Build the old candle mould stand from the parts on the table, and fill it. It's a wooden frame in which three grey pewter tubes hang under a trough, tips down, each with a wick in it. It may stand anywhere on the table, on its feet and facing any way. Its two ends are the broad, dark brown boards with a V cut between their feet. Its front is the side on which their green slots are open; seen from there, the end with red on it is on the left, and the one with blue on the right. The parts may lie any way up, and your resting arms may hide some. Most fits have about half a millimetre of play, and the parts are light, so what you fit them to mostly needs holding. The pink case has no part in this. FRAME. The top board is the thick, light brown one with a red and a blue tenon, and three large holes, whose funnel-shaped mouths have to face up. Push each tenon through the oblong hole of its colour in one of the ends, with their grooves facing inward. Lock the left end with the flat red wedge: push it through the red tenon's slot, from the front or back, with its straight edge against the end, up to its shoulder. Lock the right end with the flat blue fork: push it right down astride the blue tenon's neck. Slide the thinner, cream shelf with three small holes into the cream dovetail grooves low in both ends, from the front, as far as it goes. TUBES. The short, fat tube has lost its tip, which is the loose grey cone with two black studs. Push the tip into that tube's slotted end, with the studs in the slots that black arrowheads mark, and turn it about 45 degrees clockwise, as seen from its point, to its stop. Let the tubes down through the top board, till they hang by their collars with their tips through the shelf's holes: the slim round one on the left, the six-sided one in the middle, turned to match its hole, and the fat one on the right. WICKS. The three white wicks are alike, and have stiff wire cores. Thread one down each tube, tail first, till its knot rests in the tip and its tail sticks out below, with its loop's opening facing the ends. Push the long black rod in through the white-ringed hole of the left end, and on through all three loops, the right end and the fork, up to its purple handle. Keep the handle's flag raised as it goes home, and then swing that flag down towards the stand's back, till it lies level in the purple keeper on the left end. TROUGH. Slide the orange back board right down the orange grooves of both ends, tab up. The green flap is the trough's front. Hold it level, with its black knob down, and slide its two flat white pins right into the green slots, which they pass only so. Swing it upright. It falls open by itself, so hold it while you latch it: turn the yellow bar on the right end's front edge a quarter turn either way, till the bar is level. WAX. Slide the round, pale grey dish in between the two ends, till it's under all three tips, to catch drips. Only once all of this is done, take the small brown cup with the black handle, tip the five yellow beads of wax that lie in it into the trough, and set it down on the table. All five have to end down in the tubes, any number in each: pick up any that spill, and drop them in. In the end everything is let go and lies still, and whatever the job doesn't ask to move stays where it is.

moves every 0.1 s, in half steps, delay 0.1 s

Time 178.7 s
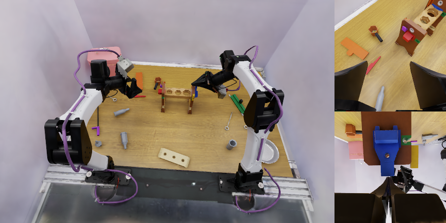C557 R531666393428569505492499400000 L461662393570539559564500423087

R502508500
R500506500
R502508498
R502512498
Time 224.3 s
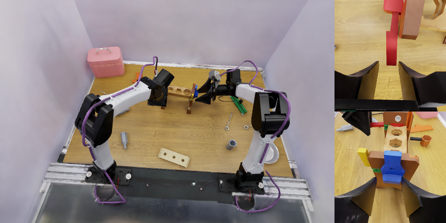C557 R536681393402517510510501600052 L486687381503585552599503489040

R503498516500516498500 L505480492516514493500
R503498516500516498500 L503488490514514495500
R503496518502514498500 L505486492510510495500
R503494518504510498500 L510480497510508493500
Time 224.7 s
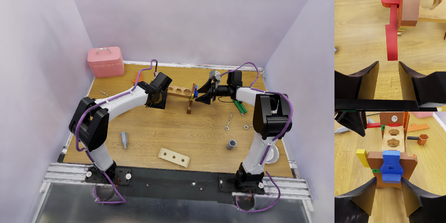C557 R536681393402517515515501599052 L485687379506583556599503484040

R501494516502506498500 L512476501508506493500
R501496514502506498500 L508478499506504494500
R501498510 L508478497506504494500
R501498510502504498460 L508480495504502494460
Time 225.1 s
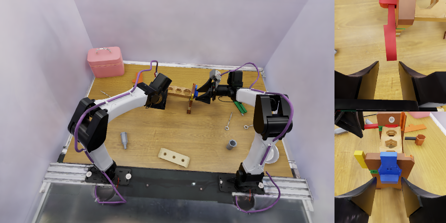C557 R537680394403517517517501598052 L486687380508582557598503482040

R500500506502502498460 L508482495504502496460
R500500502500500498460 L506488498502502496474
R500500502500500498467 L504498498
R500500502500500498467
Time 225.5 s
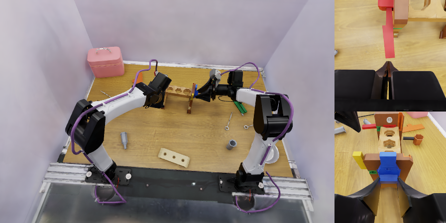C557 R537680395403517518518500598034 L487684379510580559598502481000

R500500502500500498467
hold
hold
hold
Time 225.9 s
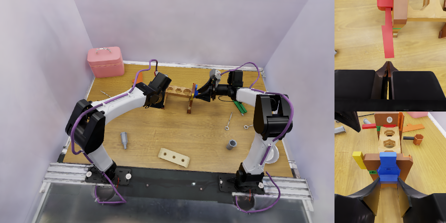C557 R537680395403517518518500598034 L487684379510580559598501481000

hold
hold
hold
L498500504
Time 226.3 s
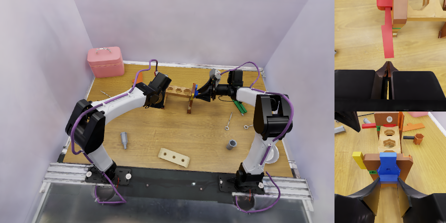C557 R537680395403518518518501598034 L487685379511580558598501481000

L497500508
L499498510
L501498512
L501498514500498502500
L501496516
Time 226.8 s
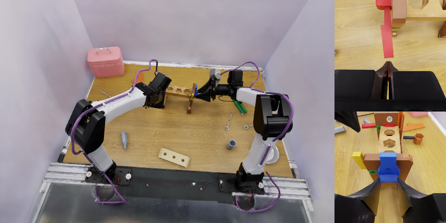C557 R537680395403518518518501598034 L487685379511581558598501480000

L501496520
L502496524
L500500526
L498502526
L498502526
